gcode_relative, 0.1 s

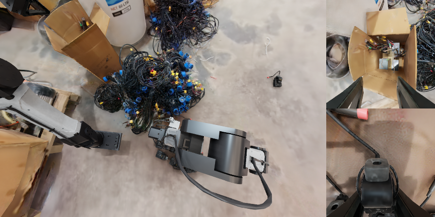R 46 -16 21, 0 -2 -100, -17 -99 2, 41. L 435 473 466, 52 -10 -85, -61 -74 -29, 50. Camera 49 -2 738, 23 7 -97, 10 -99 -4

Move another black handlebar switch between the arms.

T1 G91 G1 X0.0 Y0.7 Z-0.2 A0.0 B0.0 C0.0 S57.7
T2 G91 G1 X0.0 Y0.0 Z0.0 A0.0 B0.0 C0.0 S49.9
